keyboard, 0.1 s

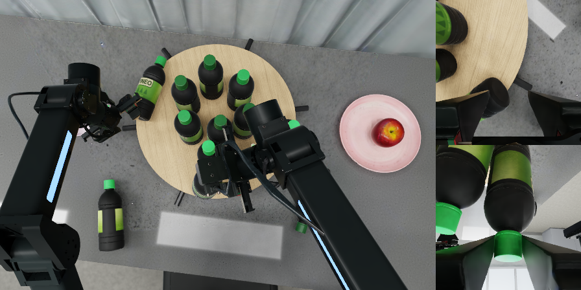R -17 605 42, -68 71 -18, 24 -3 -97, 29. L -243 728 193, 18 98 10, -82 20 -53, 57. Camera 853, -1 98 18, 100 1 0

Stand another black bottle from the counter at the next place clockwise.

R> s4 x11
